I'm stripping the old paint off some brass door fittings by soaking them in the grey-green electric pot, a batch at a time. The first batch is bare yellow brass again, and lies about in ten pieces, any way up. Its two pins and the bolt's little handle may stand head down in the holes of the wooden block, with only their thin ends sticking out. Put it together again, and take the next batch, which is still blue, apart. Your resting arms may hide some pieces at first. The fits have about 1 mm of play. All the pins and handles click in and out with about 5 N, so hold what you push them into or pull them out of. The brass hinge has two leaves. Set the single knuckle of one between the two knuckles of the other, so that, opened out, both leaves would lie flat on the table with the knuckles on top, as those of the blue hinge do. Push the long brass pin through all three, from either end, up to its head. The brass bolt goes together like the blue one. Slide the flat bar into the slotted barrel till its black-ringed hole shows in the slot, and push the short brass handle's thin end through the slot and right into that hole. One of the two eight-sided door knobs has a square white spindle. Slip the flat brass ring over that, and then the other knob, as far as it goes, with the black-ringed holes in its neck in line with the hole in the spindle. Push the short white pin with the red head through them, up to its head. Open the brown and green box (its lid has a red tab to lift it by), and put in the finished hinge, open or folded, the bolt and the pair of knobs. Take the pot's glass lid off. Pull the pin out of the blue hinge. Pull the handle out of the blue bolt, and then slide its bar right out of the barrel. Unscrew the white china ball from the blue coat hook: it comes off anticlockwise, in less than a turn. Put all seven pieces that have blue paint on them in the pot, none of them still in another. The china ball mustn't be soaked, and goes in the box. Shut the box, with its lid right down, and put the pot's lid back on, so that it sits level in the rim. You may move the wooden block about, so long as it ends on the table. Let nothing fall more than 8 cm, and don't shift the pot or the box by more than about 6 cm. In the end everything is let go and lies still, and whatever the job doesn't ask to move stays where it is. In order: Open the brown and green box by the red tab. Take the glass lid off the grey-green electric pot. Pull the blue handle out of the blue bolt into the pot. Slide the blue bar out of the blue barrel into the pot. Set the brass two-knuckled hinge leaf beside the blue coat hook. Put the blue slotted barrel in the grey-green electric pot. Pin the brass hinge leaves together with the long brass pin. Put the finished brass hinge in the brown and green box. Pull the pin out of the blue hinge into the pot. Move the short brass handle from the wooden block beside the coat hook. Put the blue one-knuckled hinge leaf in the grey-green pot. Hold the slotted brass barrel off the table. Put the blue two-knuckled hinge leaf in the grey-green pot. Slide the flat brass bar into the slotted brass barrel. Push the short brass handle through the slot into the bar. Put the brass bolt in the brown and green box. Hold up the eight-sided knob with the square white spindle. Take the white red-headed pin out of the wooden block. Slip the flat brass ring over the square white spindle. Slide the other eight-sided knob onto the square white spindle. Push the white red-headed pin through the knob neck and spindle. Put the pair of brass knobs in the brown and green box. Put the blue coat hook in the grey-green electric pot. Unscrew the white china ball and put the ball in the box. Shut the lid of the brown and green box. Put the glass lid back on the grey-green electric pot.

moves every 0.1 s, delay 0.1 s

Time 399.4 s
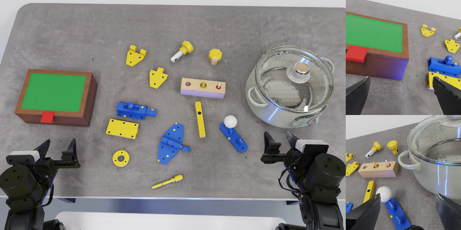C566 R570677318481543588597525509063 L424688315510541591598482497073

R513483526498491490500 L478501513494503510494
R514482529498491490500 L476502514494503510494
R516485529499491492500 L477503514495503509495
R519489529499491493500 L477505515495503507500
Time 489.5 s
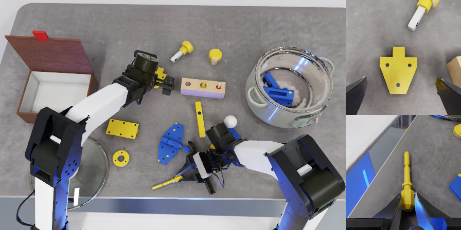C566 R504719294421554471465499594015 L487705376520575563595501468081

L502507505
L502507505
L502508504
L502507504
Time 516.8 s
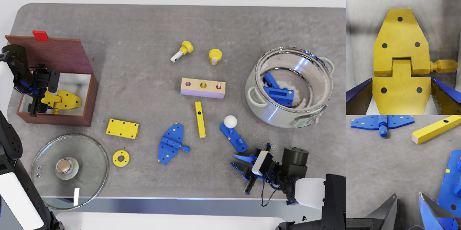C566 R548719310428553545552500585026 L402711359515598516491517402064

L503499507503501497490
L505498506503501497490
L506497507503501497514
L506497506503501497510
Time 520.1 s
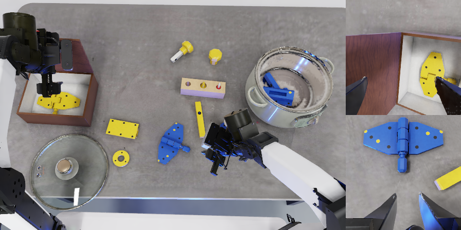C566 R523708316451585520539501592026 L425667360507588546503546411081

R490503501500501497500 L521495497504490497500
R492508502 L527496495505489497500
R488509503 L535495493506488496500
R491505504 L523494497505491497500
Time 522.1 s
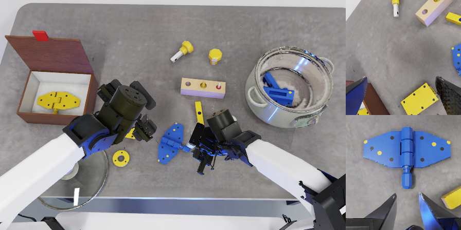C566 R517711316455587520540499592026 L478667331514571569564546439081

L515491483506491484500
L516491478506490481500
L512491483505492485500
L510491484505491484500
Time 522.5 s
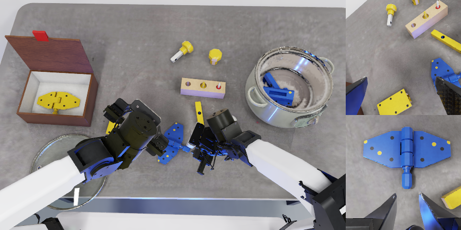C566 R517711316455587520540499592026 L484667322521566572576536445081

L511492479505490481500
L514492472505491478500
L512492473504490476500
L512498479503491478500
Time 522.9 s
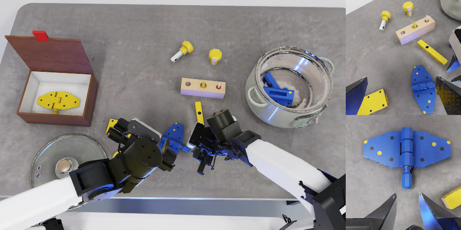C566 R517711316455587520540499592026 L489667312528559576585521452081

L512504484502492480500
L512515493502493486500
L512522500503495490500
L510522503503496493500
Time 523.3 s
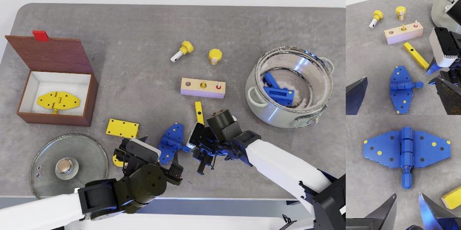C566 R517711316455587520540499592026 L494673305534554577590505457081

L507522504503497494500
L506524505503497495500
L504529505503497496500
L503515505503497496500
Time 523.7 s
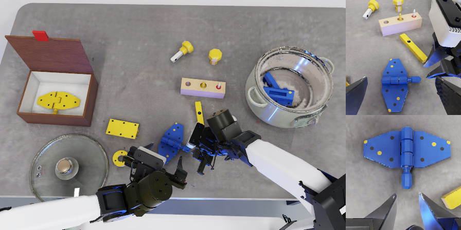C566 R517711316455587520540499592026 L497687305534553577590503457081

L500515504503497496500
L497521503503497496500
L494531502502497497500
L497515503503497496500
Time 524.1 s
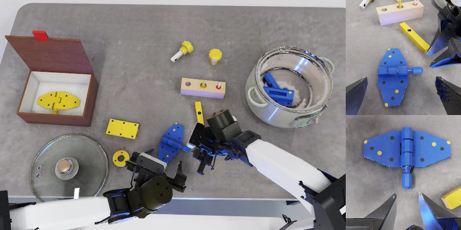C566 R517711316455587520540499592026 L497696305534553577591503458081

L497510505503498496500
L496512505503498496500
L494517504502498497500
L497511503502498497500
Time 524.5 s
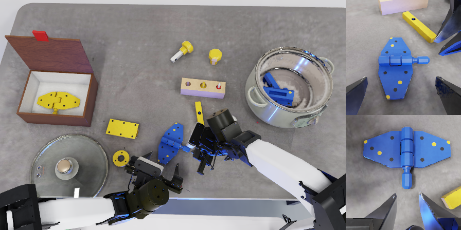C566 R517711316455587520540499592026 L495706306534553578591502459081

L499504504503498497500
L499502506503499497500
L499502507502499498500
L500501507502499498500
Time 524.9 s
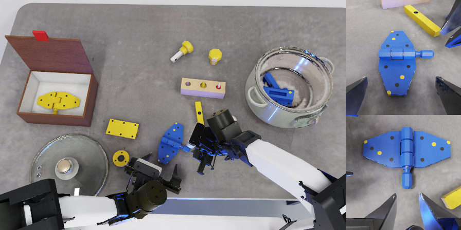C566 R517711316455587520540499592026 L494711306534552578591501459081

L500501506502499498500
L500501507502499498500
L500501507502498499500
L500500506502498499500
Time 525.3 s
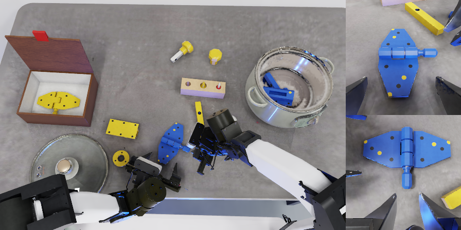C566 R517711316455587520540499592026 L494714308535552578591501459081

L500497505503499498500
L500495504503499498500
L500494503502499498500
L499495502
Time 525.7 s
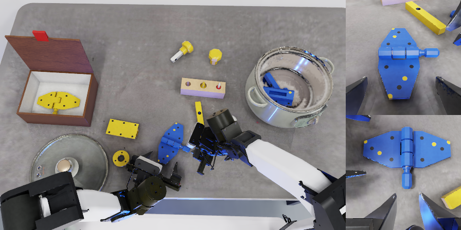C566 R517711316455587520540499592026 L495715309535552578591501459081

L499495502
L499495502
L499496502
L499497502
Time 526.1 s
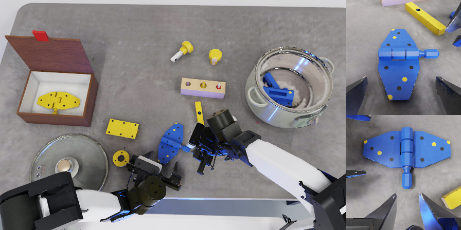C566 R517711316455587520540499592026 L495714309535551578591500459081

L499498501
hold
hold
hold
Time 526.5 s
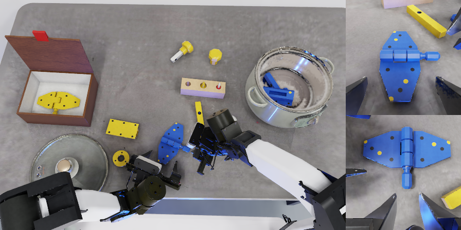C566 R517711316455587520540499592026 L495713309535550579592500460081

hold
L503506508
L505510514
L508511515
L508507512
L508506509
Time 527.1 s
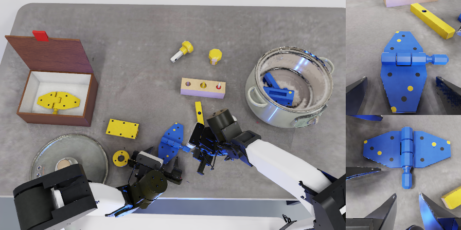C566 R517711316455587520540499592026 L495717314533550580592501461081

L506506508
L505505507
L504503504
L505503503
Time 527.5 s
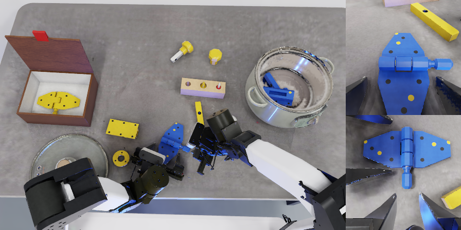C566 R517711316455587520540499592026 L497718317534550580592500461081

L505504504
L505505506
L504505505
L503503503
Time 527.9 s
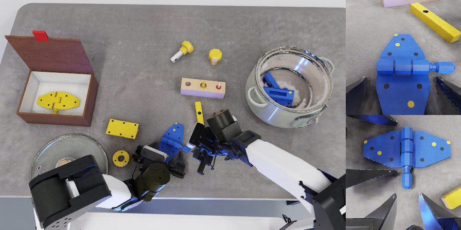C566 R517711316455587520540499592026 L498719319534550580592500461081

L503502501
L502502500500501501460
L502502499500501501460
L502502499500501500460
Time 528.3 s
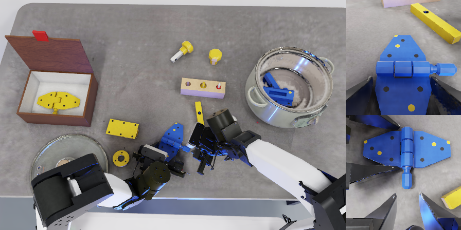C566 R517711316455587520540499592026 L498720320534550580592501461066

L502502499499501500460
L501502499499501501460
L501502499499501501460
L500502499
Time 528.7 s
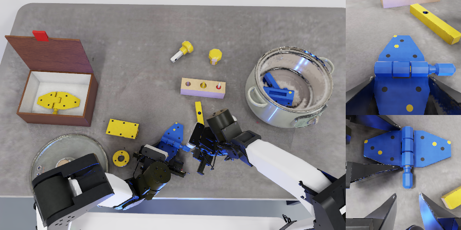C566 R517711316455587520540499592026 L498719320534550580592501461064

L500502499
L500502499
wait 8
R500497501498500496500
R499493502497501492500
R499490501495501488500
R501490498493501485500
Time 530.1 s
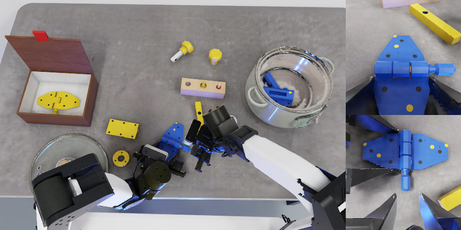C566 R516708318460590519540499592026 L499719320534550580592501461064

R502496496493501486500
R503502495494501487500
R502507496495501492500
R501508498497500496500
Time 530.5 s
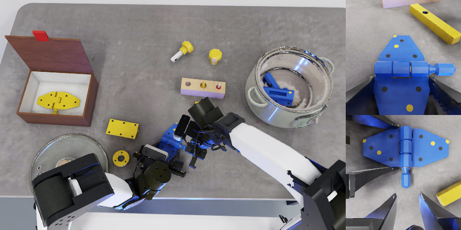C566 R515707318474596513540499592026 L499719320534550580592501461064

R500508499
R499508500
R499505501
R500503500
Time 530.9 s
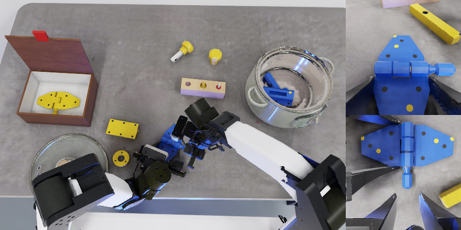C566 R515709318476596511540500592026 L499719320534550580592501461064

R501502499
R501502499
R501502499
R501502499
R501501499
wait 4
R498512500500500499506
R494524501500500500506
R493524502
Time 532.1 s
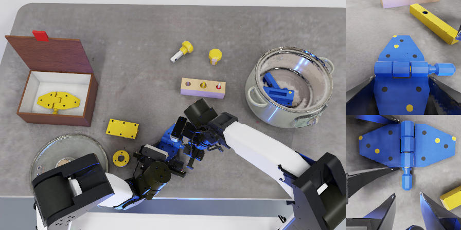C566 R514712318477597510539500592029 L499719320534550580592501461064

R494516504
R494511504
R495511503
R496507502
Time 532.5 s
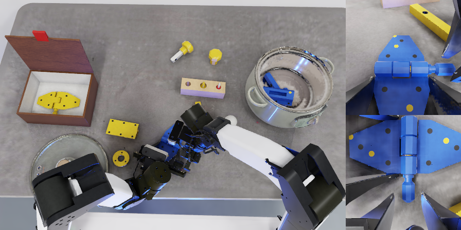C566 R513719318477597511539499592031 L499719320534550580592501461064

R498502501
R499500500500500500469
R499500500500500500469
R499500500500500500482
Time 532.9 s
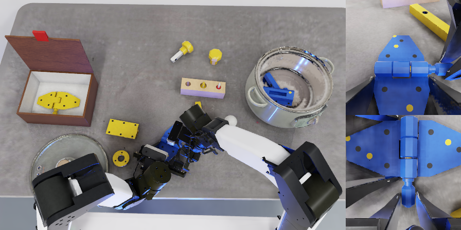C566 R512720319477597511539499592017 L499719320534550580592501461064

R499500500500500500486
R499500500500500500486
R499500500500500500486
R503500497499502499490
R508501494498504498490
R512502491498504496490
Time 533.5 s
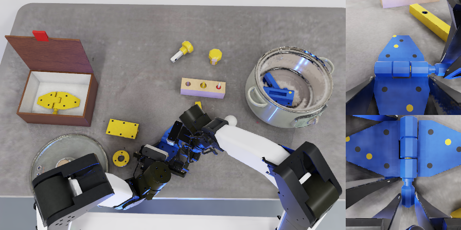C566 R512720319477597511541499591015 L499720320534550580592501460064

R514502490498505495490
R516503489497505495490 L498499501
R518504487496505494490 L497500502
R522504486496504495490 L495500503501497500490
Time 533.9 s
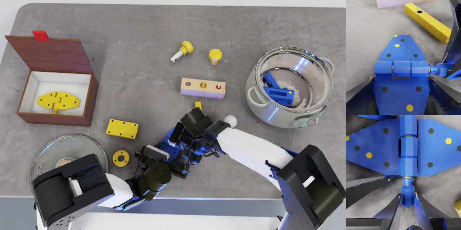C566 R514720317479597511545499590015 L500719319537550579591500457064

R526504486497503495490 L495500503500497500490
R528504485497502495490 L494500504501496500490
R526504486497501495490 L493500504501496501490
R521504489497500495490 L494500504501496501490
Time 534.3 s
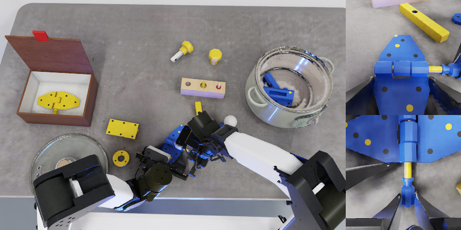C566 R519720314480597511547500588015 L501719318538550578590499456064

R519503490498500496490 L494500503501497501490
R519503490498500496490 L494500503501497501490
R518502490498500496490 L496500502
R514501492498500497490
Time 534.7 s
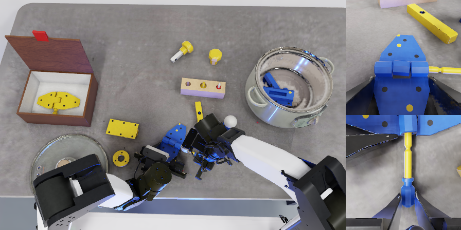C566 R523720312481598511548500588015 L499719319535549580592501460064

R513501492498500497490 L503499499
R513500493 L503500498
R510500495 L503500498
R506500498 L503500498
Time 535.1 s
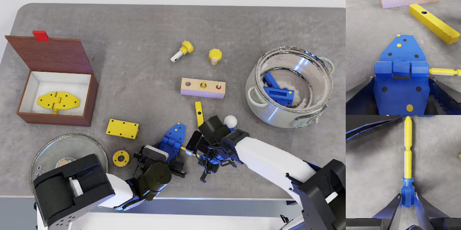C566 R527720309484598509548500588015 L499720319534549580592501461064

R503500499 L503500498
R503500499 L503500498
R503500499 L503500499
R503500499 L502500499
R503500499 L502500499
L502500499
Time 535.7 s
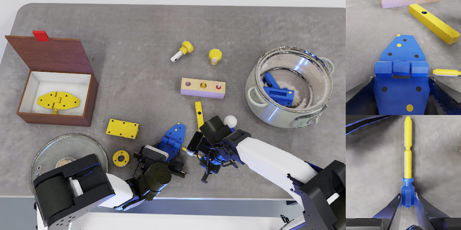C566 R528720309484598509548500588015 L499720319534549580592501461064

hold
hold
hold
L501500500500501500514
L501500500500500500514
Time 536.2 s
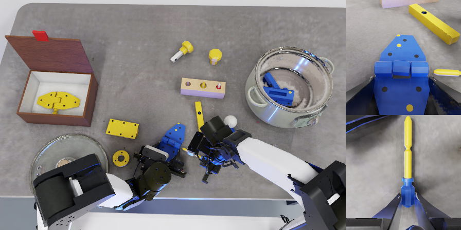C566 R528720309484598509548500588015 L499720319534549580592501460064

L501499500500500500512
hold
hold
hold
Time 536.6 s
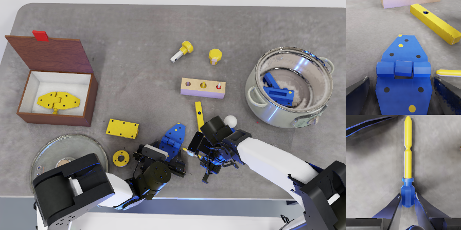C566 R528720309484598508548500588015 L498720320534549580592501461076

hold
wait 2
R499491504500499500490 L498495493
R499481509501498501490 L496491487
R497473520502496502490 L497489488
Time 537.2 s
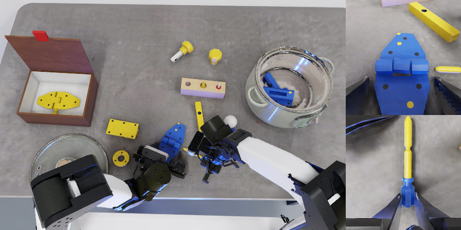C566 R529719309485599508547500588015 L498719318534551579591502459076

R497471528503495502490 L500486495501497498500
R497476525502495502490 L500485500502495497500
R499479524501494502490 L508484510502494497478
R500478527502493502490 L516484519503494497478
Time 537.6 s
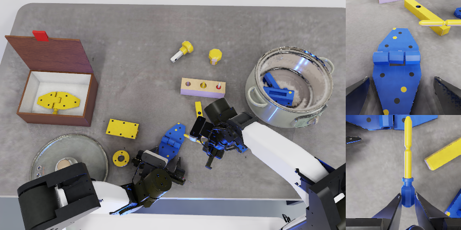C566 R530710318484598511543497590015 L498717314533553578591503459072

R501476531503492502490 L520483524503493497487
R500484520501494502490 L511489517502494498500
R502484519501494502490 L511489521502494498481
R504481523502493502490 L516488528502493498481
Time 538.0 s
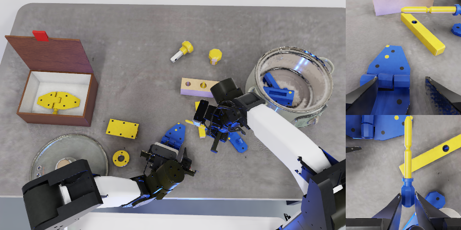C566 R531702328483598512537495593015 L505714319531553579593502463051

R505476531504492502490 L521485533503492498489
R503484521502494502490 L514488523503494498500
R505484518501494502490 L511489524502493498489
R508480521502493502490 L514486530502492498489
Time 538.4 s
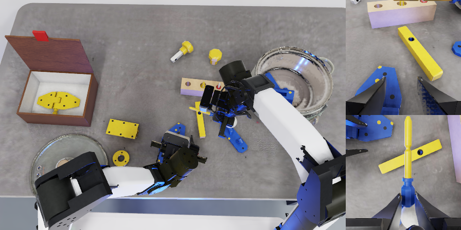C566 R534696337482597515530491595015 L512712328526552581595502468034

R511475527504492502490 L518482536503492498494
R506483518503494501490 L511487525503494498500
R508485516502493501490 L509488525502493499500
R512482520503492501490 L511486531502492499500
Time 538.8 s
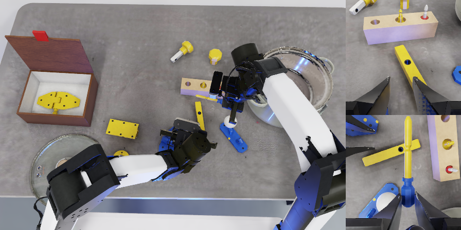C566 R539689345481597518525487596015 L518708336523552582596502473026

R517477525504492502490 L513482537503491498500
R510485516502494502490 L507487526503493498500
R511490514502493502490 L505489525502494499500
R517490518504492501490 L506488531502493499500
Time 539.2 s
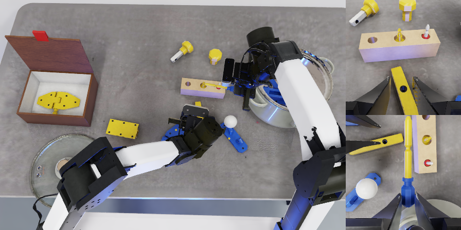C566 R546682352480596520516483597015 L523705346517552584598502479026

R524488524506491501490 L507486536503492498500
R526492524506491500490 L504492532503493498500
R525497523505490500490 L501497528502495499500
R526499523506490500490 L501500526502496499500
